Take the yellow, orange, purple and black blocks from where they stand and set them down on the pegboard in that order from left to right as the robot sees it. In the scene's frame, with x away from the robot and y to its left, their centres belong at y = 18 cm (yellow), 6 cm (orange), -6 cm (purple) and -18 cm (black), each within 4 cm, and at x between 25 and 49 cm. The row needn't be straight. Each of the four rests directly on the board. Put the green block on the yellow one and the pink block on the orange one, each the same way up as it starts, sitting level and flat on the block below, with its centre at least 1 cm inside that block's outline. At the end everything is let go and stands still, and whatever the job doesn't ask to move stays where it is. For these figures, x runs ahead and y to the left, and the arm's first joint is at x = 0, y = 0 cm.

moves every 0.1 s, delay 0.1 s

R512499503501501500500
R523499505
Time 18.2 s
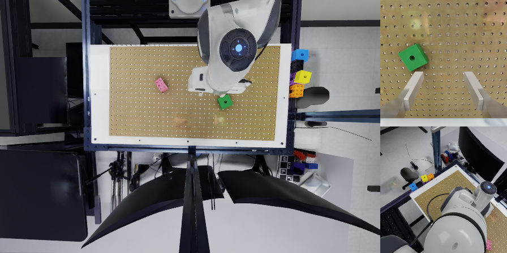C593 R522648280501600496400501504080e503515377

R550497510503502501500
R572496515503503501500
R589495518504504501500
R595494517503504502500
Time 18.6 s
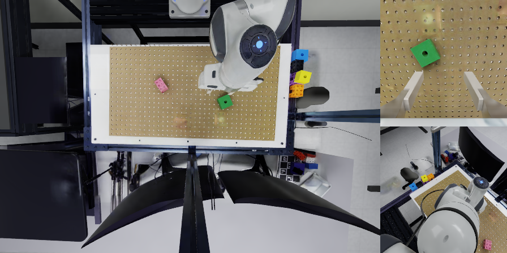C593 R539647285502600498400502507080e506515377

R594496516503505502500
R592497513502505502500
R590499512501505502500
R590500511501505502500
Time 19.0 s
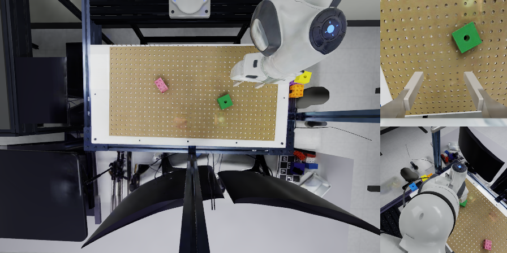C593 R568645292502600500401502511080e513517376

R591502511500505502500
R593502510500505502500
R594504510500505502500
R594505510500505502500
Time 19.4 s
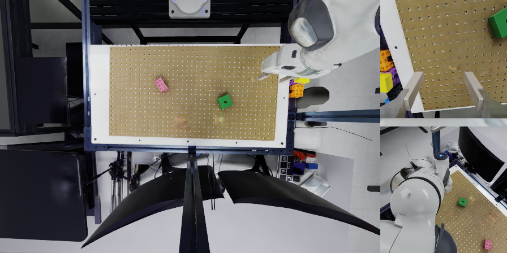C593 R595646298502600500401502515080e523522372

R594509510500505502500
R595511509500505502500
R588517507500504502500
R582521505500504502500
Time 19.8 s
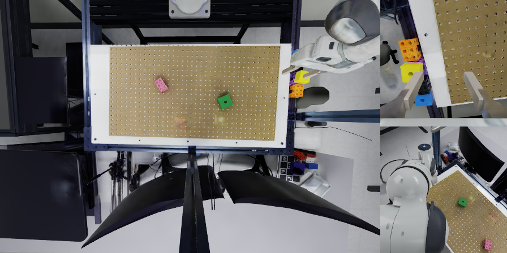C593 R622648304502600500402502519080e535530368

R561525501500504502500
R542526496499503502500
R522518492499502503500
R510508491499502503500
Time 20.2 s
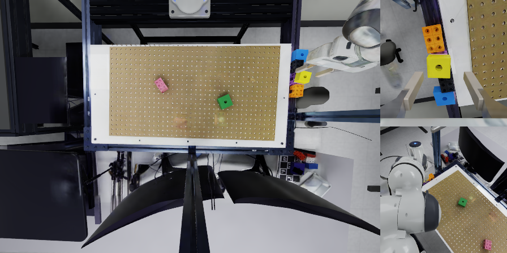C593 R637656307502600502402502521080e544540365

R504499491498502502500
R502494493498501502500
R501494495498501502500
R501495496498501502500
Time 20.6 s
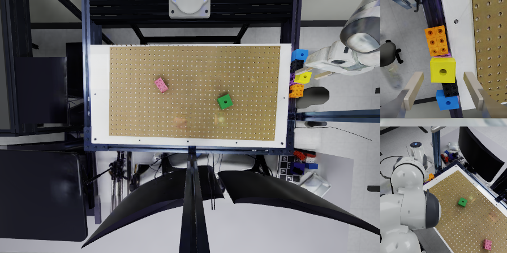C593 R638657305502600502402501522080e546543363

R501496497
R501498499
hold
hold
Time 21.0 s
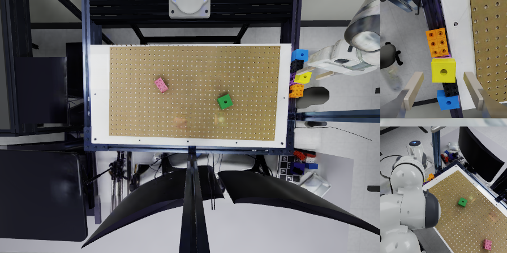C593 R638656305500600500403500522080e546543364

hold
hold
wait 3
R500509500
R500517500
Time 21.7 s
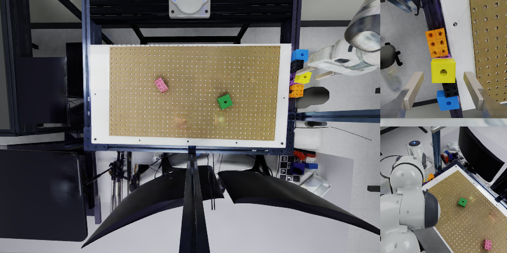C593 R638656304500600500403500523080e547543363

R501521500
R502522499
R504519498
R504514497
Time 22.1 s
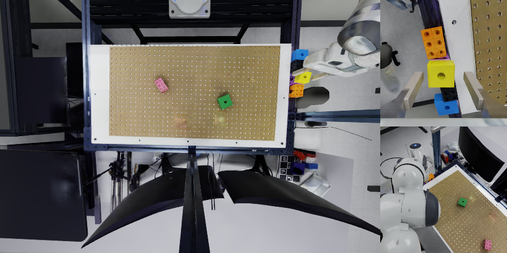C593 R637662305499600501403498522080e548545363

R505509497
R505506497
R505503497499500498495
R505502497499500498495
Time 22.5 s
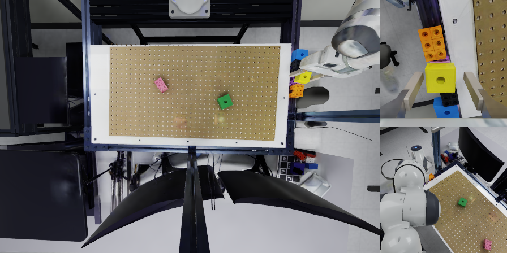C593 R637665305499600501403498522078e548547362

R505501497499500498490
R505501497499500498490
R505500497499500498490
R505500497499500498490
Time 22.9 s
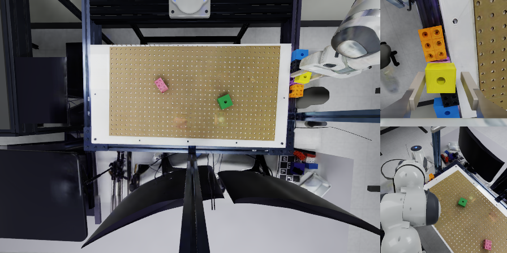C593 R637665305499600501403499522064e548547362

R504501498499500499490
R502501499499500499490
R501501499499500500490
R500500500500500500490
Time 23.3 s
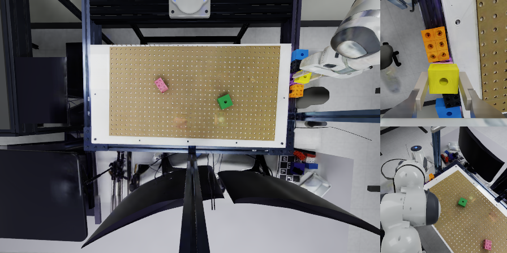C593 R638665304500600500402500522053e549547362

R500500500500500500495
R500500500500500500495
R499491500500500500495
R498483500500500500505
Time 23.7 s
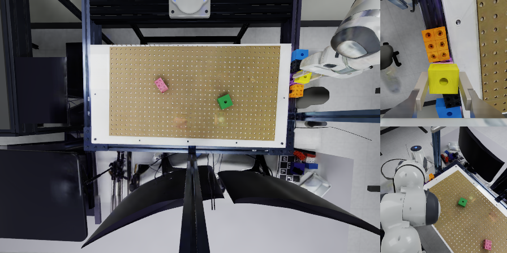C593 R638665304500600500402500522052e548547362

R479476502500499500500
R460470504500497500500
R431471509501495501500
R407473513501493501500
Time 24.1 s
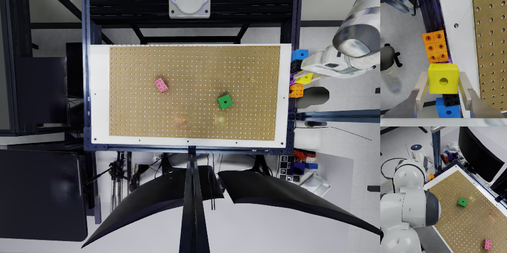C593 R634661303500600499402501522052e545542363

R392479517501492500500
R385483522502492500500
R384488526502491499500
R387491529502492499500
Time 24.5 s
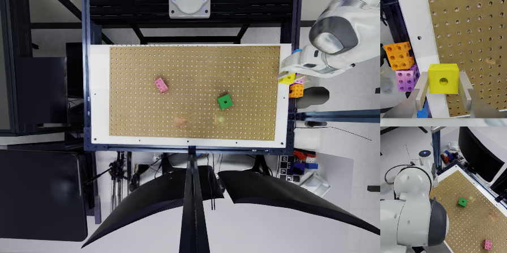C593 R606658302499600498401499516052e532529367

R391495530502492498500
R393498529502492498500
R395502528502492498500
R396505526501492499500
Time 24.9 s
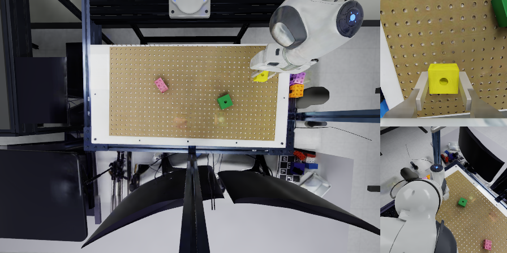C593 R576660306499600499400499509052e519520373

R404510524501493499500
R412514523501494499500
R433516521501495498500
R451518519501495498500
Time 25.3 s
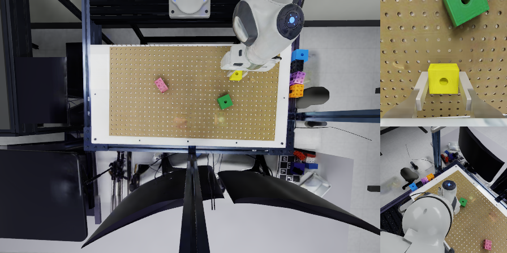C593 R549665308498600500400498503052e512516376

R471516516501496498500
R485514513501497498500
R493513511
R496513509
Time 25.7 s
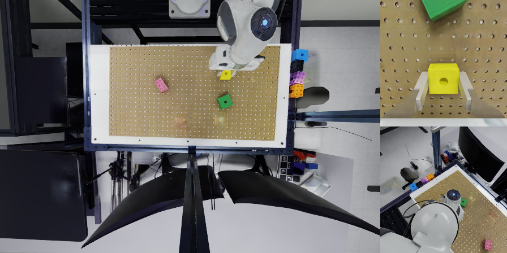C593 R543670310499600499400499501052e510517374

R496511508
R495510508
R495506507501498499528
R495504506500498500528
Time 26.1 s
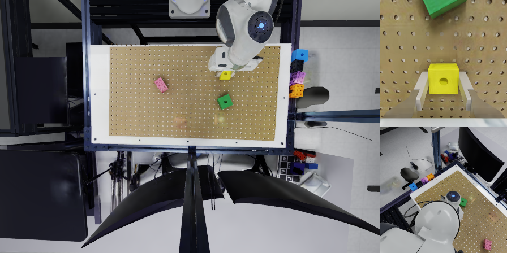C593 R543673311500600500400500501062e511518372

R495502506500498500517
R495501506
R495501506
R495501507
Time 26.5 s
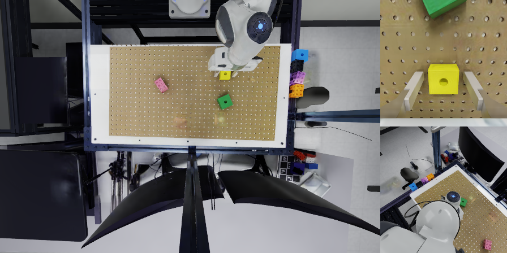C593 R543673311500600499400500501079e511518372

R495501507
R496501506
R497499504
R499498502
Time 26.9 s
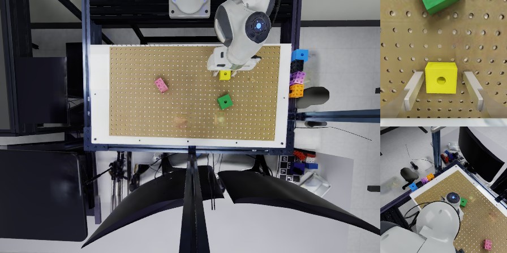C593 R542674312500600500400500499079e511518372

R500497501
R500497500
R500497500
R500497500
R500497500
R500497500
R500498501
hold
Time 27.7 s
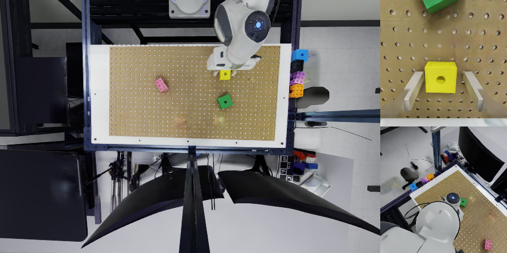C593 R542673312500600499400500499079e511518372

hold
hold
hold
hold
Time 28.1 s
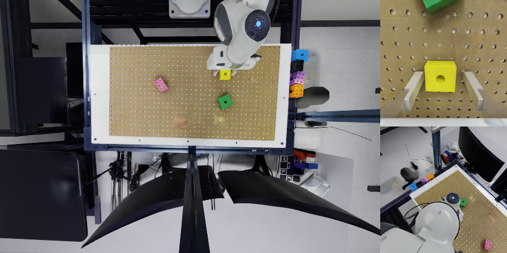C593 R542673312500600499400500499079e511518373

hold
R500488500
R500477500
R507465499
R514457498
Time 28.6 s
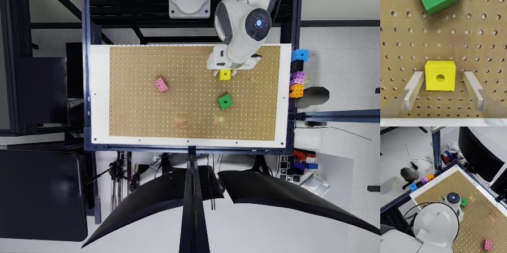C593 R542670312500600500400500500079e510516376

R538457493501501500500
R558460488
R578471481
R590481477501503500500
